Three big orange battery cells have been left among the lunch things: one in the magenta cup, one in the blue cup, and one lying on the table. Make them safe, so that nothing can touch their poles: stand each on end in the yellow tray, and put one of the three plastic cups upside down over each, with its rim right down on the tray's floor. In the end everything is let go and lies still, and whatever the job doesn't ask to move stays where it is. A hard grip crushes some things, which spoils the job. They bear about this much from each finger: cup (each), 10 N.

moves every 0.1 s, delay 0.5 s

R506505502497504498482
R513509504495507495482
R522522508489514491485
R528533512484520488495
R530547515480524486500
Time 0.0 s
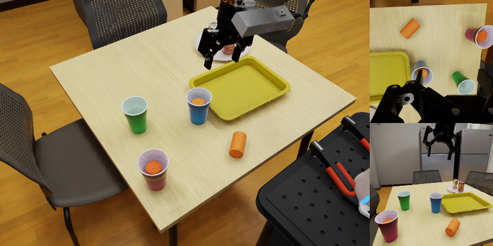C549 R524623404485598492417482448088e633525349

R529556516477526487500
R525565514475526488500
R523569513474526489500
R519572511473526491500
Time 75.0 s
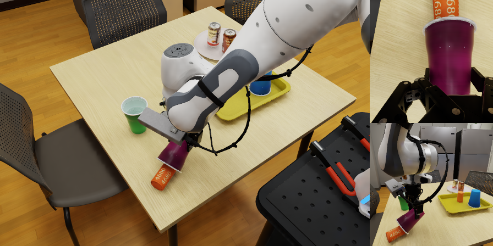C549 R498689393498600496418500557068e578548353

R513463491
R513475488
R513484488498502500500
R513488490498502500500
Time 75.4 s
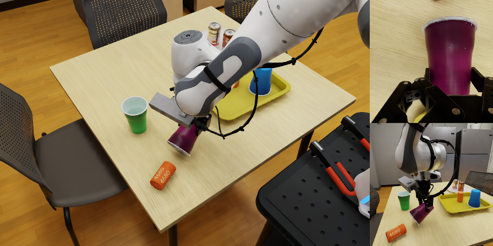C549 R505687407500600501419500558068e580547356

R512489491498503500500
R510488492498503500500
R508488492
R505489494
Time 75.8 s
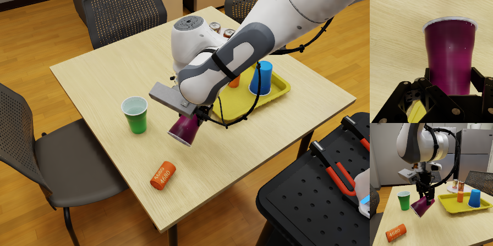C549 R506679408501600503418499557068e584543356

R503493496
R501497498
hold
R499502501
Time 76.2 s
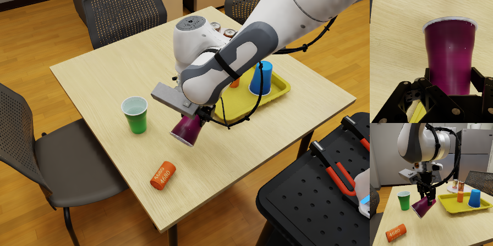C549 R508678407502600502419500558068e586542355

R498503502
R498503502
R498502502
R498502502
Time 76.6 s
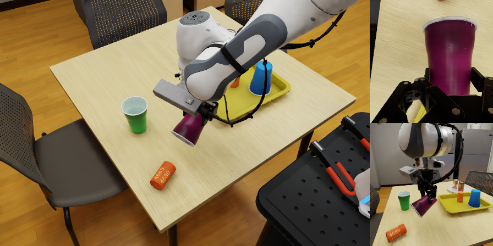C549 R509675406501600500419500559068e589540355

R498502502
R498502502
R498502502
R498502502
R497501502
R497500502
R497500502
R498500501
hold
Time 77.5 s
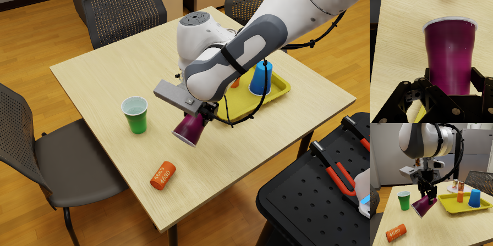C549 R509676406501600500419501559068e589540355

hold
hold
hold
R502490505502500499500
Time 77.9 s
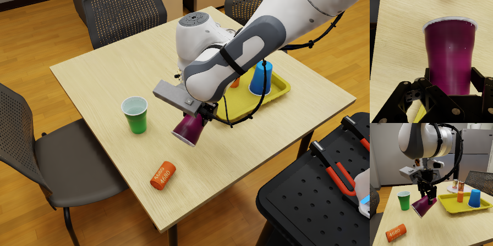C549 R509676406501600501419501559068e588540355

R505479509505501497500
R513464523511503492500
R520451531514505488500
R528450543517507485500
R534453552519508483500
R538464561520508482500
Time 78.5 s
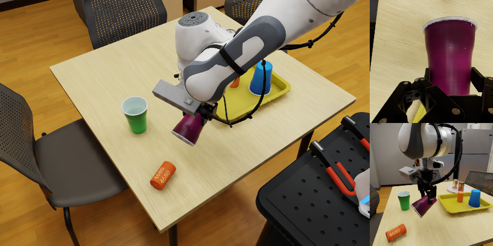C549 R509675407502600503419500559068e588540355

R540473565520508482500
R539483568520507482500
R538489570519507481500
R537495571519507479500
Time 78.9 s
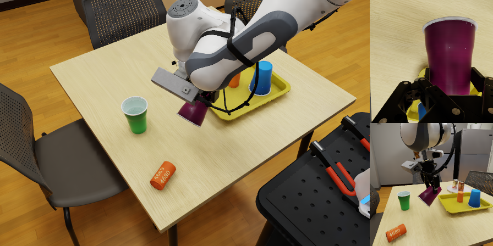C549 R513665417512598517421500562068e590538353

R536499573520507478500
R536504575521507477500
R535509576521507475500
R531516568520507476500
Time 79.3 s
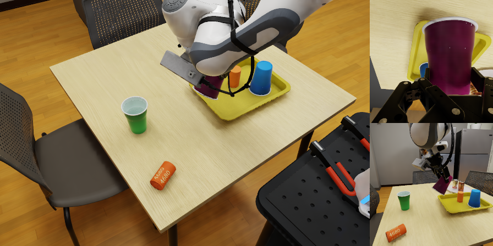C549 R527654440533587536427499569068e588540353

R526521561519507476500
R517523546515505481500
R510523534511503485500
R502515520506502491500
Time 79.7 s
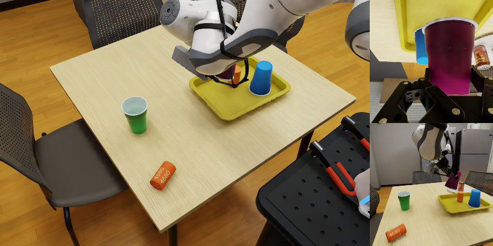C549 R539653462553570548433499574068e577550354

R498506510503501495500
R497500504
R498497501
R500497500
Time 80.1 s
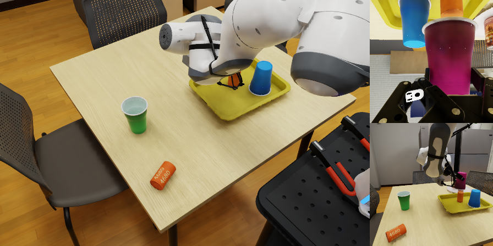C549 R549659478569548555438499578068e564567358

hold
hold
R501501499
R500502498
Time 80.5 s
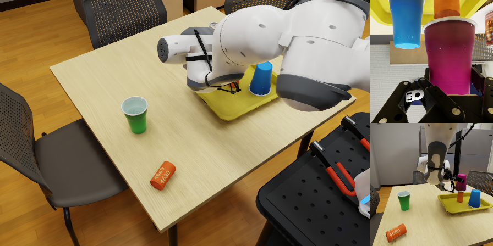C549 R549663482571541557438498578068e560576359

R500502497
R499502497
R499501497
hold
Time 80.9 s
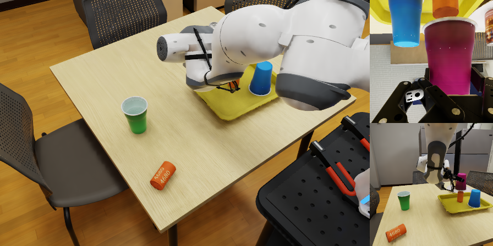C549 R549662483572540557439498579068e560576359

hold
hold
hold
hold
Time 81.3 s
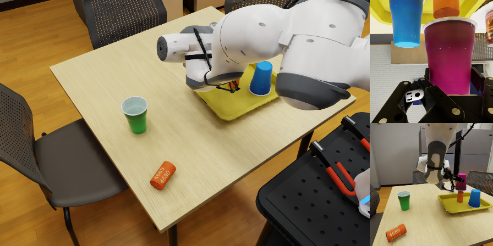C549 R549662483572541556439499579068e560576360

hold
hold
R504509502499500501500
R506517504497500503500
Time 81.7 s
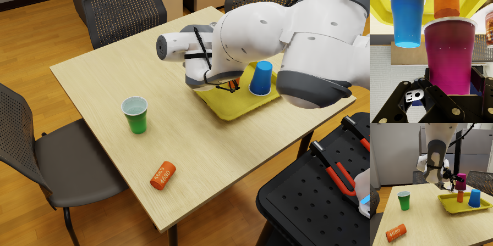C549 R548662482572542556439500579068e561575360

R505532503498500503500
R503543503498500503500
R501548502
R499549503
R498546504503500502500
R497542506503500502500
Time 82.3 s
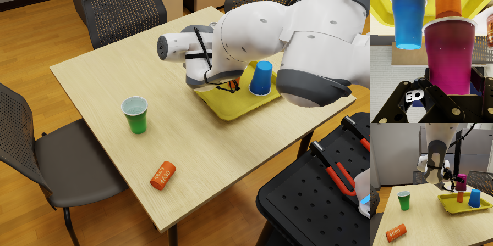C549 R549664482572543555439501579068e561576361

R497538507503500502500
R498535508503500502500
R498530508503501503500
R498526508503501503500
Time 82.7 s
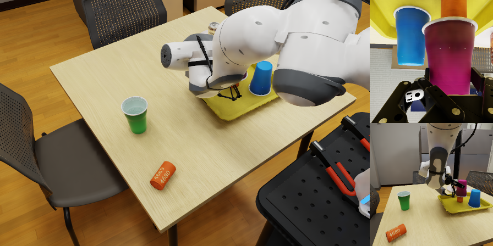C549 R551675481572545553439504579068e560579364

R497520507503501503500
R497515506503501503500
R497512505503501503500
R498511505503501503500
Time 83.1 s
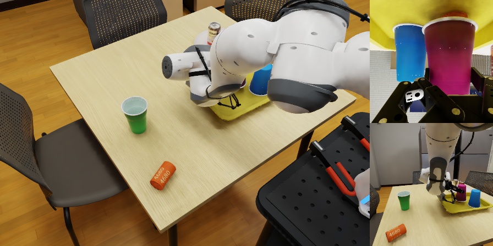C549 R551684481571545554438504579068e558584365

R498511505503501502500
R499511505503501502500
R499509505503500502500
R500505505
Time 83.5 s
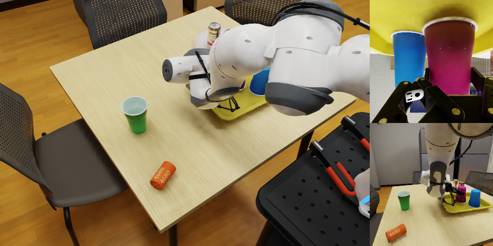C549 R551687482571545554438504579068e558587366

R500503503
R499503501
R499503499
R499502498
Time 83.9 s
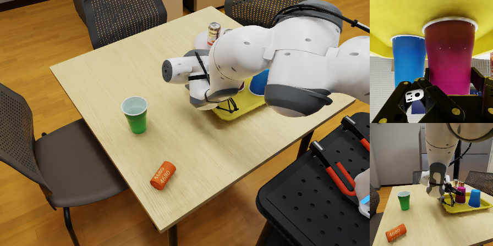C549 R550689482571545553439502579068e558588367

R499502498
R499502498
R500502498
R500502498
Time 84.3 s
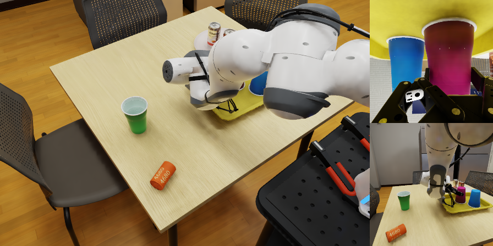C549 R550689484571545554439500579068e557590367

R500502498
R500502498
R500502498
R500502498499500500520
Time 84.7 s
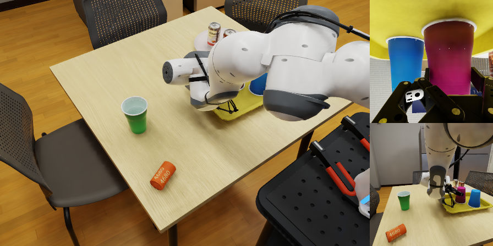C549 R550689484571544555439499579068e557590366

R501502498499500500520
R502500498499500499518
R504495499500501498509
R503492500
R502491500
R502491500
R502492500
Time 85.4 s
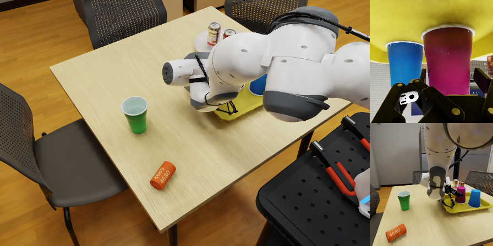C549 R549692483570546555438499579084e557591366

R501493500
R500494500
R499496500
R493488496
R488479492
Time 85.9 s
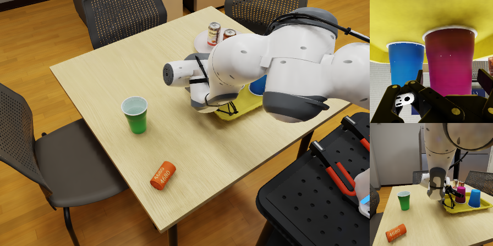C549 R550692483570545555439500579088e557591366

R478464483499499500500
R471452477
R464450462492496509483
R461453449485494516483
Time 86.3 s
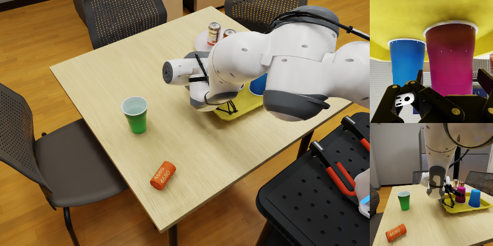C549 R550690483571545554440499580088e557590366

R465466438478493524486
R468478430472492529495
R470492423468492532500
R469499419466491533500
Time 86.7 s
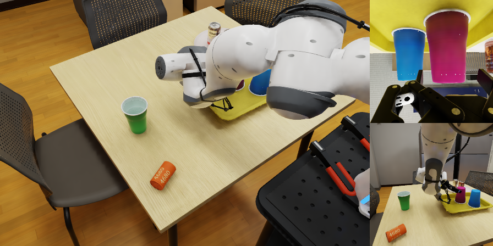C549 R544680479570545555439499579087e558584363

R467504414466491533500
R465506413466491532500
R464509413466491531500
R463510415467491531500
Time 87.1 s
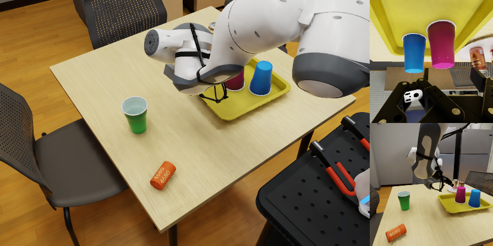C549 R530668464556566550434499575071e566564357

R464513418467492530500
R466515422468493528500
R468519427468493527500
R468523432469493526500
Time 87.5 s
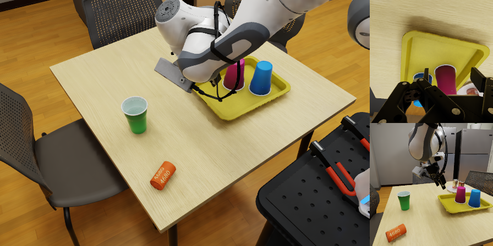C549 R518667440527592527427501569070e581546359

R470528438469494524500
R471533444469495523500
R474542452471495520500
R475550457473496516500
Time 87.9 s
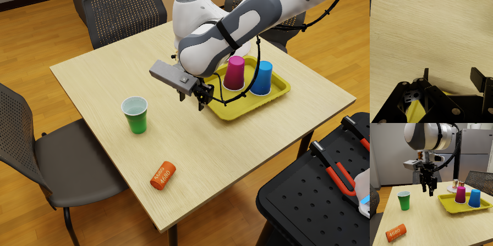C549 R505670413497600493420502561070e589540364

R476549469479498512500
R477546478484500509500
R482535490490501505500
R487524498494502502500
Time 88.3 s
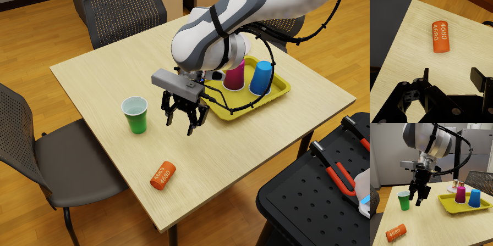C549 R495674391475588459415500552070e589542370

R491516503496503501500
R494512504497504500500
R497512505497504500500
R498513504497504500500
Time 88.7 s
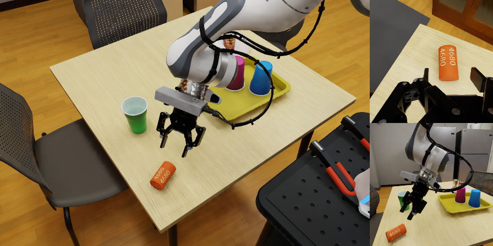C549 R491685379468574441412499547070e583549377

R499513504498503499500
R499511503
R499506501
R499501500
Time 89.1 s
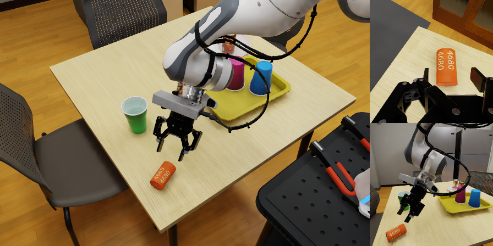C549 R488686378467572439411499546070e581553379

hold
R500497500
R501498499
R501498499
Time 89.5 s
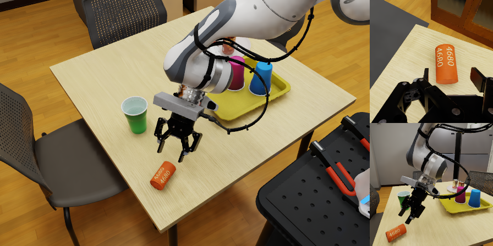C549 R488689379466571438413500549070e580554380

R502498499
R502499499
R502499499
R502499499
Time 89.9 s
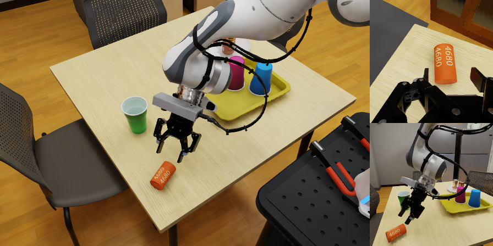C549 R488690379466571438413500549070e579556380

R502499499
R498508493
R495516487
R490529480
R486542476
R485543479
R484539484
R486527493502500501460
R488517501502501502460
R491511505502501502460
R493508506502501502460
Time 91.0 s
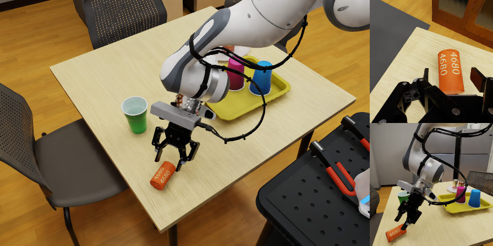C549 R486695373466570437413502549070e577558380

R494508505502501501460
R495508505501501501460
R495508504501500501460
R497508503501500500460
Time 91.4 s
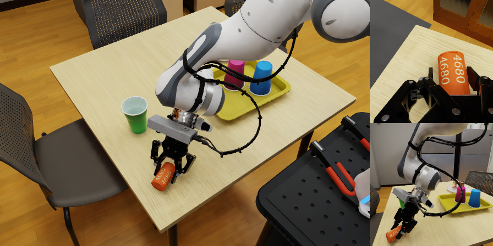C549 R484701368467570437412502548053e573563379

R499508502
R500508502
R502508501
R502508501
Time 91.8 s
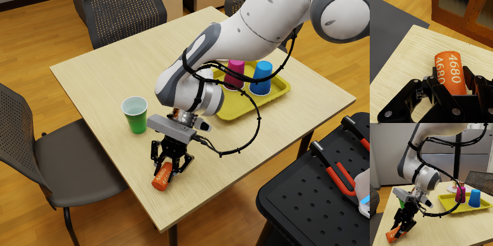C549 R483701369466570438413501549046e573563380

R503498501
R503487501
R509465510507502496490
R516442519512504492490
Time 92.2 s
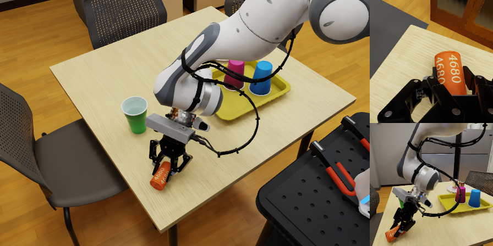C549 R482701370465570438413500549046e573563379

R530427532520506486490
R543419540525507482490
R555426548528509479490
R564436552528510478490
R570452557527511478490
R572464561526512478490
R572475563525512479490
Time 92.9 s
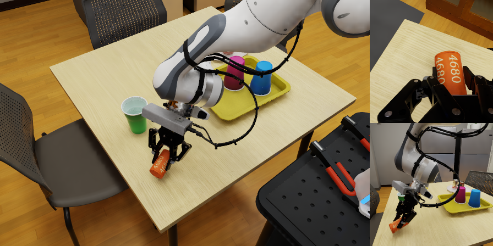C549 R483693378468580449414499552046e577556376

R571481564524511479490
R569486563523511479490
R569489562523511478490
R567494562523512476490
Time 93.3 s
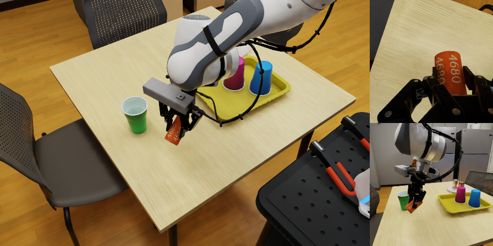C549 R495677398484596479418499558046e587543366

R565499564523512475490
R562508565525513473490
R557513567526513472490
R548520561525512473490
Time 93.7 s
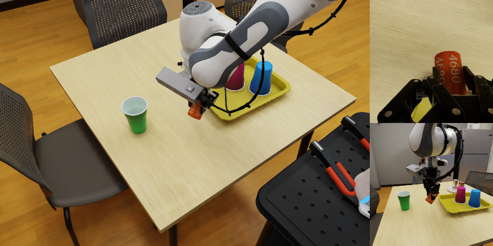C549 R513674420503600506423499564046e590540364

R540525555524510475490
R529523543520508480490
R522518534516506484490
R513504523511505489490
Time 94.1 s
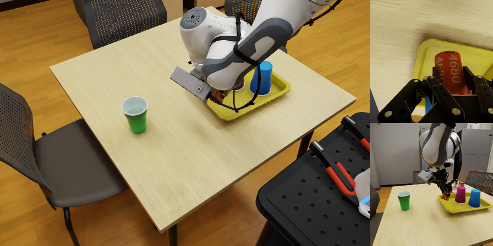C549 R531677439528592526430501571046e585544363

R508491516508504493490
R505481511506503496490
R505477508505503497490
R507477505504503498490
